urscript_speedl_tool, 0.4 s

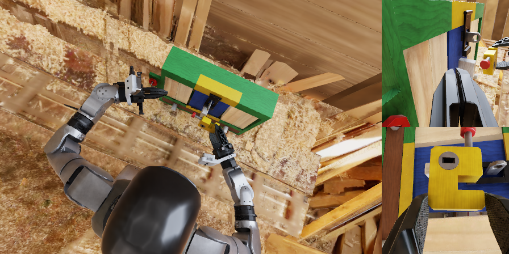R 196 710 165, -35 7 93, 7 -99 10, 50. L 25 650 262, 100 -1 10, 10 1 -100, 0. Camera 857, 16 96 23, 99 -16 0

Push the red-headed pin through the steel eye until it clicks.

speedl(in_tool([0.016, 0.029, 0.030, -0.03, 0.03, -0.10]), a=5) # right
rq_move(231) # right
speedl(in_tool([0.000, 0.000, 0.000, 0.00, 0.00, 0.00]), a=5) # left
rq_move(255) # left
